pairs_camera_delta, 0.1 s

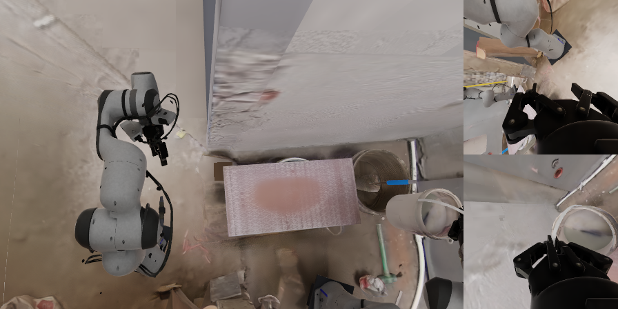R 740 180 960, 38 -52 76, -46 61 64, 10. L -281 24 1181, 5 86 51, -55 -40 73, 89. Camera 1624, 13 -16 -98

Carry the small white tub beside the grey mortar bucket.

R: position x=+50 y=+8 z=-20 rotation rx=+4.8 ry=+3.7 rz=+0.5 grip=-10 | L: position x=+0 y=+0 z=+0
